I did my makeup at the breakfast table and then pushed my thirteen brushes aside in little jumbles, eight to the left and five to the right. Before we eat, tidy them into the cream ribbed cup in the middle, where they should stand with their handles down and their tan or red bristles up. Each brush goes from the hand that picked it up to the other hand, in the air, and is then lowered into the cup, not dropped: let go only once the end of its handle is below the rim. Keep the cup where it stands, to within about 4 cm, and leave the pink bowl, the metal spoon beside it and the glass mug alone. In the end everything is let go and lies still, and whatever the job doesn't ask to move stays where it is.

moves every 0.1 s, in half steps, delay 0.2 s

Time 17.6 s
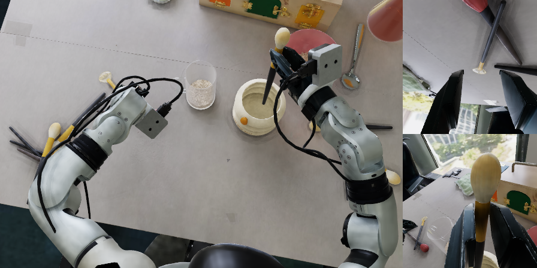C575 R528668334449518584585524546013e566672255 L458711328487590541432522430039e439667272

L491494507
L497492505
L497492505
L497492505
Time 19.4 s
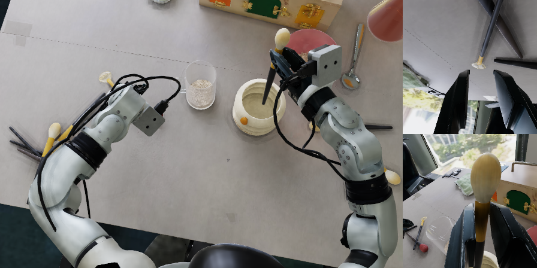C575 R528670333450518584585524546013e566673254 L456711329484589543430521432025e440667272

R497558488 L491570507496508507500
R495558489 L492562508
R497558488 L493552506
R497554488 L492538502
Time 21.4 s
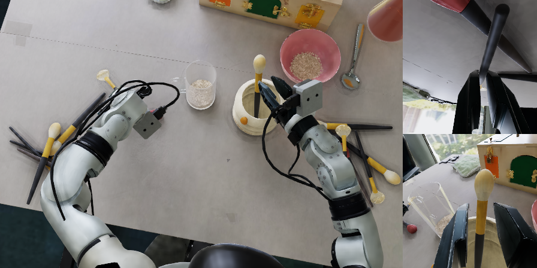C575 R527692329449518584585524546023e564685247 L454719332481588543425515435007e442670274

L506478500
L506480500
L504484499
L506484500
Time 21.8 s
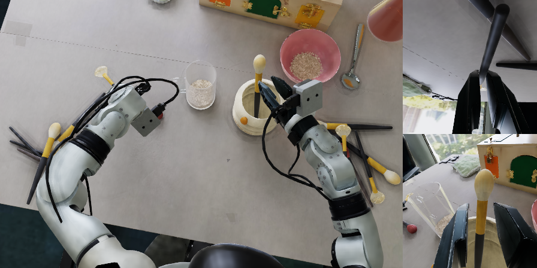C575 R527692329449518584585524546023e564685247 L454716332481588543425515435007e442668274

L504482499
L504486501
L504492501
L506496500
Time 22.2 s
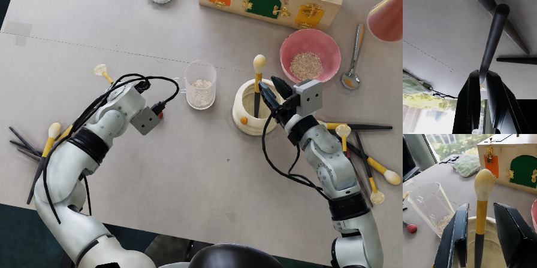C575 R527692329449518584585524546023e564685247 L454713332481588543425515435007e441667274

L504498501
L504498501
L504498501
hold
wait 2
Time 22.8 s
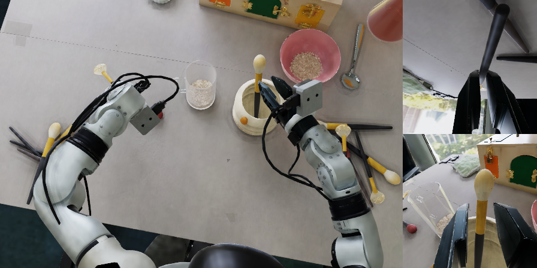C575 R527692329449518584585524546023e564685247 L454713332481589543425515435007e441667274

hold
R506496490 L498494501506504498494
R511492480 L498486501512508499494
R521480463 L514466492520518499494
R526468451499498504500 L531452485527526499494
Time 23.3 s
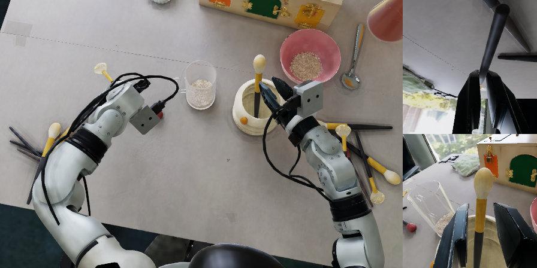C575 R528692327450519584586523546023e566684245 L454712332483588545424518437007e439666272

R523466454490494509511 L549444480529530500494
R508468462483490513511 L566446477527532499494
R503480474481492514506 L561456479520528499494
R502482479479490514500 L558460478518526497494
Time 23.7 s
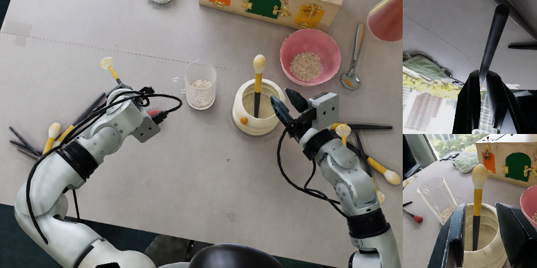C575 R533689320447522582584527546033e572683240 L461703329493580560416527454007e435663268

R503480481477490515500 L561466475518526497494
R505482482475490515500 L563466474518524497494
R505486480474490518500 L565468474518524497494
R505486480474490518500 L569470473518526497494
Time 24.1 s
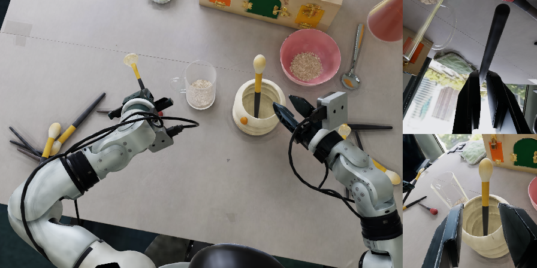C575 R534686315441531575579541546034e574679240 L473696324506572569410534473007e434662268

R505484480474490518500 L572472474517526495494
R505484480474490518500 L573474472517526495494
R505484480472490518500 L573478470517528493494
R505484480473490516500 L569482471517526495494
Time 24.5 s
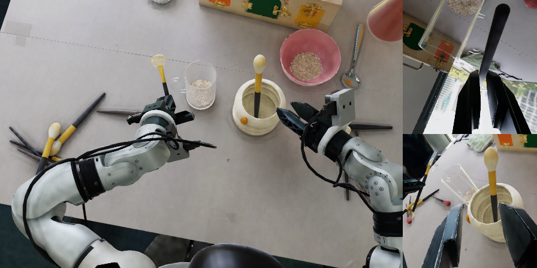C575 R534685312435536567573552543034e575675242 L484692320518566573408538489007e436664269

R505484480474490518500 L571486472517526493494e520534513
R507486479472490518500 L575488471517528493494
R505488482473492516500 L565490472517526493494
R503490487480494512500 L565492472517526493494
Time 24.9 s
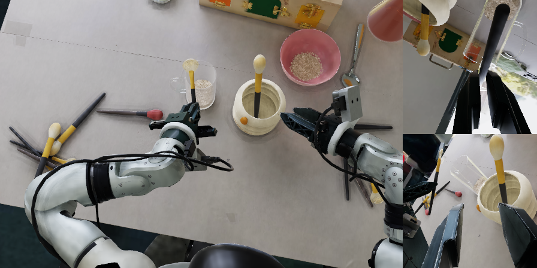C575 R535683309428541556566565538034e576671244 L498689315534558574410543508007e439668271

R501492489486496510500 L574498467518528491494
R500492494492498508500 L567500471516526491494
R501490496496498507500e495502505 L567502471516526491494
R500488500 L566508469516526491494
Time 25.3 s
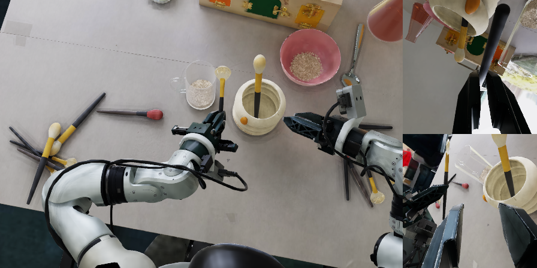C575 R536682307425543550562571533034e576669245 L510688310549548573415546526007e444674274

R503490503 L562510470514526490494
R502494501 L551512475512522492494
R499492502 L540514481511518493494
R499492502 L536514480509516493494
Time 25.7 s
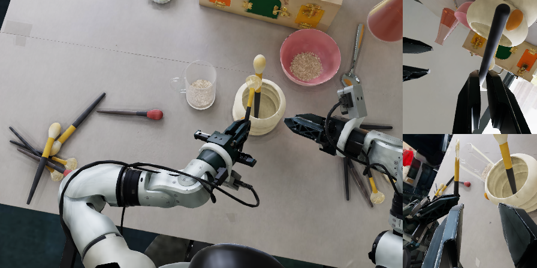C575 R536682307424543549561572533034e575669246 L520688306562539568423548542007e448678274

R499494502 L528512482507512494494
R498496501 L525510485505510495494
L519508486503508497494
L515506487503508497494
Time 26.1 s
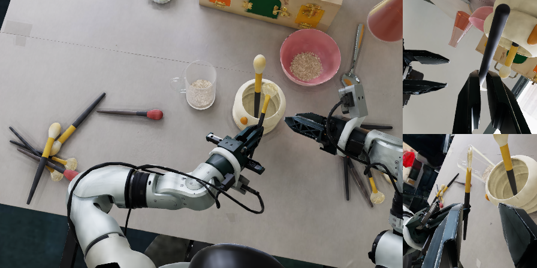C575 R536681307424542549561573533034e575669246 L525690304568534565428549550007e451681274

L515506487503508497494
L517506487503508495494
L519508485503508495494
L513506486501506498494
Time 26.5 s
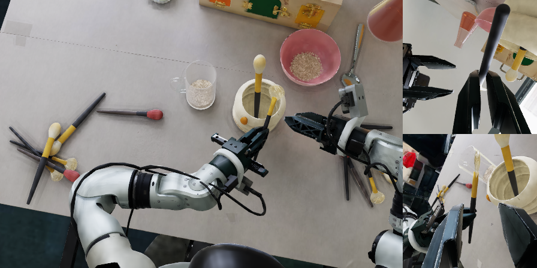C575 R536681307423541550560573533034e575669246 L528691303571532563431548554007e452682274

L508504490
L504504491
L504502491
L504502491
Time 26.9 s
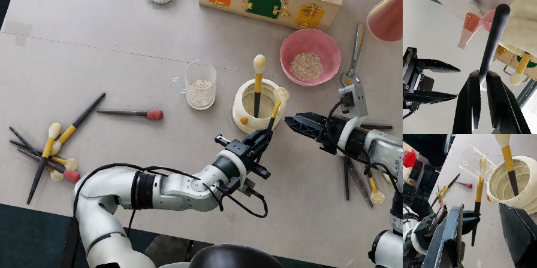C575 R536681307423541549560573533034e575669246 L529692303572531562432548555007e452683274

L504502491
L502502493
L503500495
hold
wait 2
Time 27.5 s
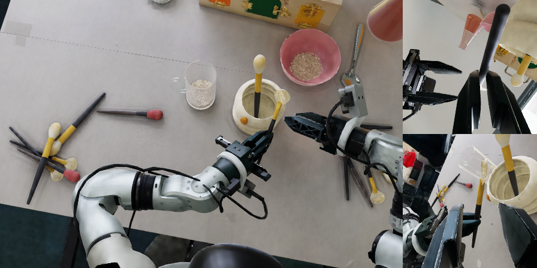C575 R536681307423541549560573533034e575669246 L529692302573531561433549556007e452683274

hold
R500502500
R499502502498502501500
R486508510499504502500
R476512517497504505500
R474514520499504502500
R479512520
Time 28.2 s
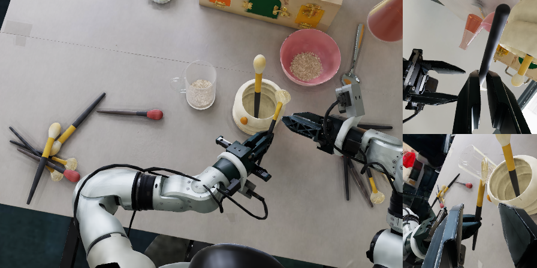C575 R533682308423541550560574531034e574670247 L529692302573530561433549556007e452683274

R484510517
R487508514
R495504512
R498504507
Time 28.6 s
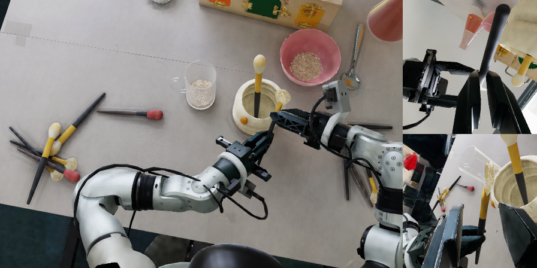C575 R530684310423540550559575531034e572672249 L529692302573530561433549556007e452683274

R502502506499502498466e493506504
R501500504499502498466e493506504
R501500502500500500481
R502498499502500499495
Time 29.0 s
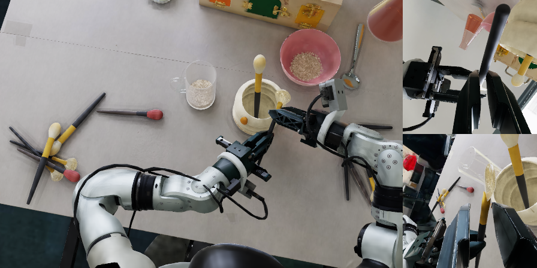C575 R529685311424541550560574530007e571672250 L529691302573530562433549556007e452683274

R501498502502500499495
R501500502500500500495
L498502501500500500533
L498502501500500500533
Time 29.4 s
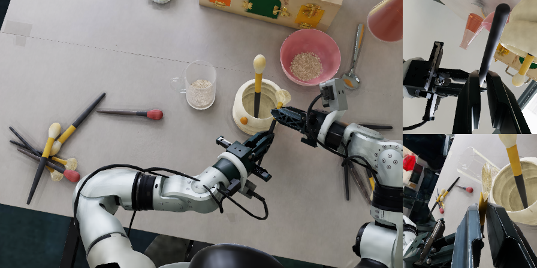C575 R529685311424541550560574530006e571673250 L530691302573530561433549556007e452683274

L495500497500500500524
L492496494500500500506
L486492485
L480490481
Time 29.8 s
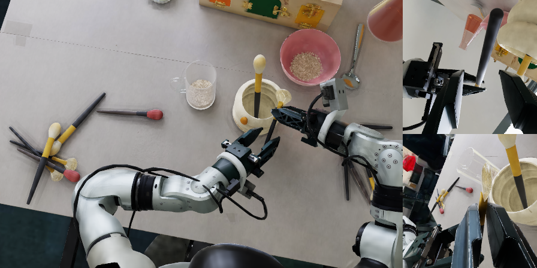C575 R529685311424541550560574530006e571673250 L528692301573531561433549556039e451683273

R501498502502500499495 L471488479499498496500
R501498504504500499495 L466484480496494495500
R501490518514502490495 L453484496488484493500e468480490
R503482534522504483495 L444486509481476491500e468478490
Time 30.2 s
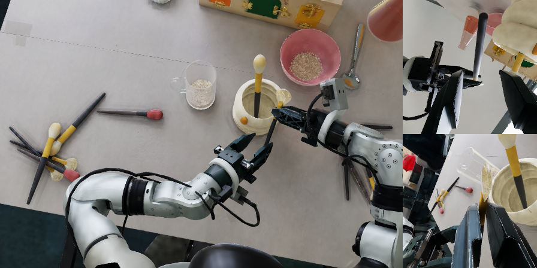C575 R529685312424541550560574530006e570672250 L524691298572532562431549554039e447681272

R497468540530504475495 L435496520470470490500
R492460539531504471495 L434500524466468489500
R483454538532506464495 L432502531466466491500
R481454536531508462495 L432504531466466491500
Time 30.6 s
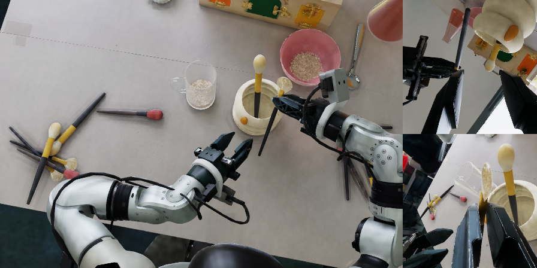C575 R529679318430541558569561540006e569670252 L513690301562538569426558534039e442678270

R478460539532508464495 L432508531465466493500
R477468544532506464495 L430510532465466493500
R481482551532508466495 L432512531465466493500
R484494556535508468495 L432514533465466493500
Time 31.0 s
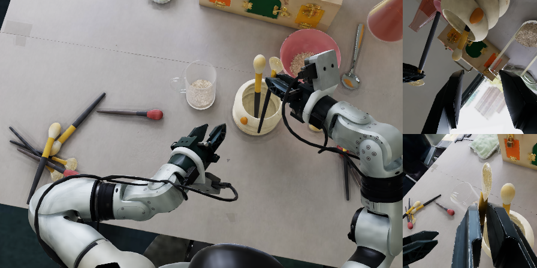C575 R523671325442542569581533548006e566666257 L499691307547552571424565503039e436671267

R492502546527508476495 L432516533465466493500e484484486
R497502536520506482495 L432518533465464495500e488488487
R501502520512504490495 L434516533465466495500
R501500510507502494495 L434514533468464496500
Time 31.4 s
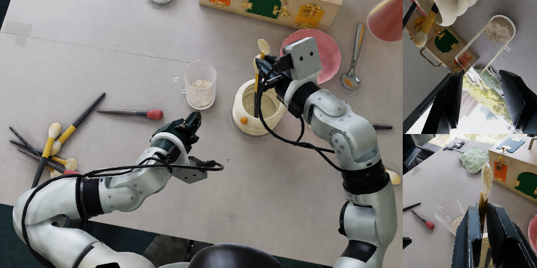C575 R521672332449539577586516549006e562665259 L488694313534566567428564474039e433667265

R501498504 L434518531467464494500
L435518528467464494500
L437518526467464494500
L440518525467464494500
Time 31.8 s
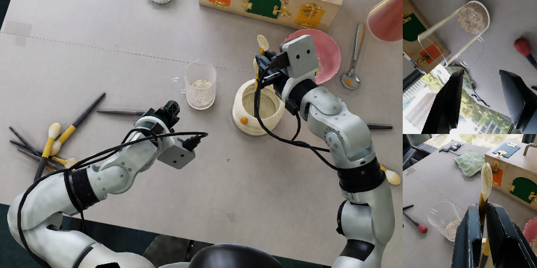C575 R521672333450538578586514548006e562665260 L479697317524577560436559451039e433666265

L442518522467464494500
L445520519467464493500
L446522515467464493500
L447524512466466491500
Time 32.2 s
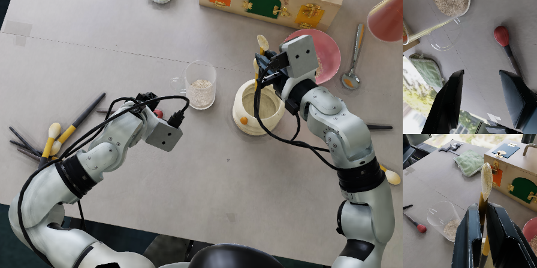C575 R521672333451538578587513548006e562665260 L469701320515587547450548428039e434665266

L449524510468466490500
L452522507468466490500
L468514505479476493500
L473512501481478493500
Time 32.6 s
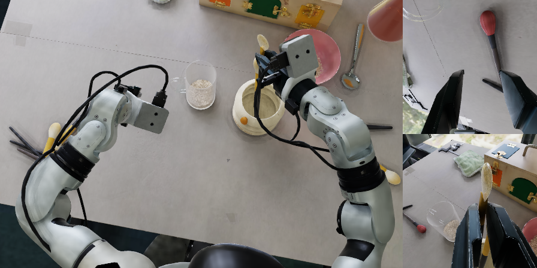C575 R521671333451538578587513548006e562665260 L460706322511595530470532410039e436666268

L475512501481480493500
L478510502483480490500
L482506501488484493500e504486507
L485504500490486492500e502482506
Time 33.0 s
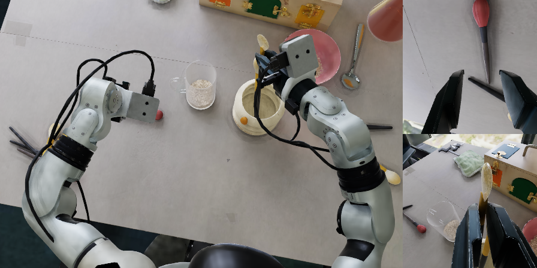C575 R521671333451538578587513548006e562665260 L457708322512597522480524405039e437666270

L485506500488486493500
L481510499488484493500
L481506499488484493500
L490502501493490496500
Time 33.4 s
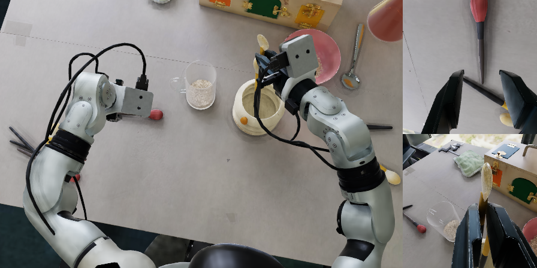C575 R521671333451538578587513548006e562665260 L454710322513598516487518402039e438665271

L494498502495494495500
L494498502497494497500
L497498503
L499496504e499486502
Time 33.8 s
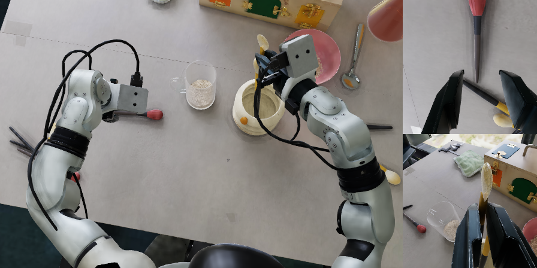C575 R521671333451538578587513548006e562665260 L453711321514598512492513401039e439665272

L501494502e498486501
L499496502
hold
L497496503
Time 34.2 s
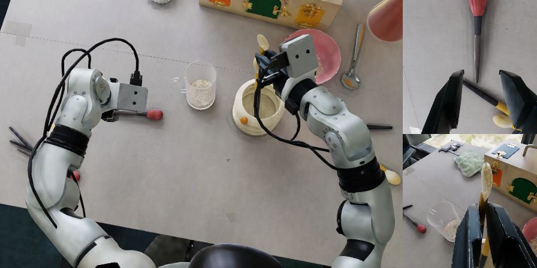C575 R521671333451538578587513548006e562665260 L453711322515598512492513401039e439664272

L499496502
L499496502
L499496502
hold
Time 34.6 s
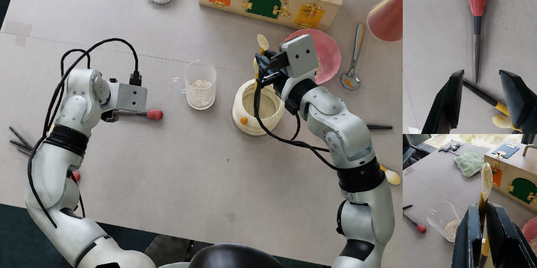C575 R521671333451538578587513548006e562665260 L453711322515598512493513401039e439664272

hold
hold
hold
R501510498 L498502501500500500489
R501518498 L498506501501500498489
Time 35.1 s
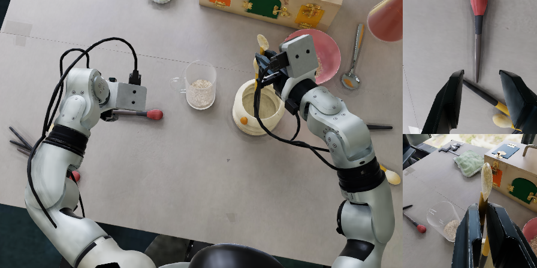C575 R521671333451538578587513548006e562665259 L453710322515598512493513401039e439664272

R502538493 L497524505501498496493
R504554491 L500544506500498494500
R501560487 L500558506
R503558489 L504566505
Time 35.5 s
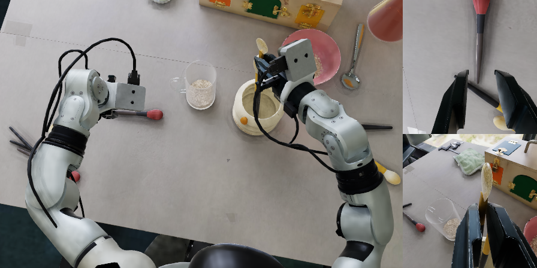C575 R521677332450538578586513549006e562668258 L452713323517598514495515401028e440666273

R503558489 L501560504
R503558489 L499552502
R501554489 L494538500
R499550488 L497528497
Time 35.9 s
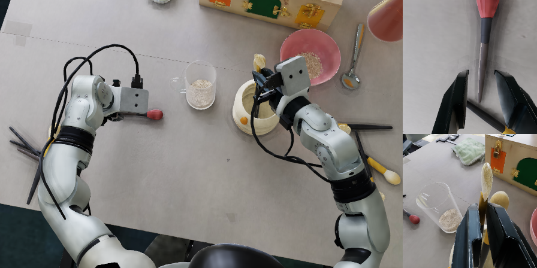C575 R522688330451539578587513548006e563675255 L453723324519597514496515401028e442670274

R497540490 L496518495
R498532492 L498512494
R498520494501500502516 L500512494498502501473
R501514496499500502516 L500512494498502501473
